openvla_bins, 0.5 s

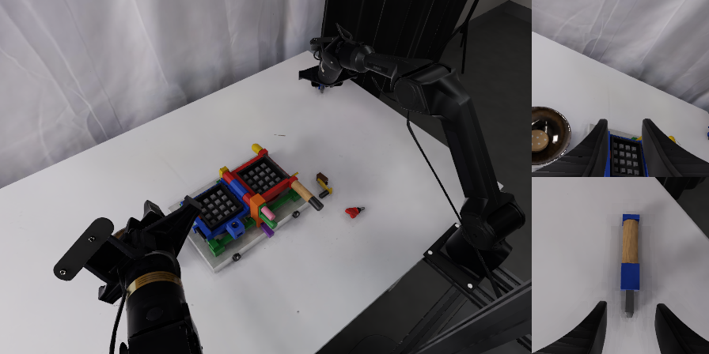R 176 -286 1040, 1 6 100, 100 -2 -1, 38. L -168 56 471, -36 -47 81, 70 -71 -10, 26. Camera 697, 0 -61 -79

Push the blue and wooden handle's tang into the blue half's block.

128 129 128 128 128 128 98 128 128 128 128 128 128 65
